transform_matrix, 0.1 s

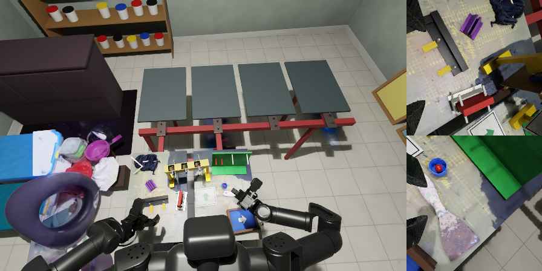R 327 -205 93, 33 4 -94, -61 -76 -24, 45. L 244 303 182, 45 -21 -87, -42 -91 0, 95. Camera 66 -2 1351, 48 0 -88, -4 -100 -2
right matrix: 0.722 -0.607 0.331 0.327 -0.654 -0.756 0.039 -0.205 0.226 -0.245 -0.943 0.093; gripper: 0.045
left matrix: 0.788 -0.418 0.452 0.244 -0.362 -0.909 -0.209 0.303 0.498 0.001 -0.867 0.182; gripper: 0.095

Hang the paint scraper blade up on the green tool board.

right matrix: 0.541 -0.800 0.261 0.333 -0.831 -0.556 0.016 -0.197 0.132 -0.225 -0.965 0.085; gripper: 0.044
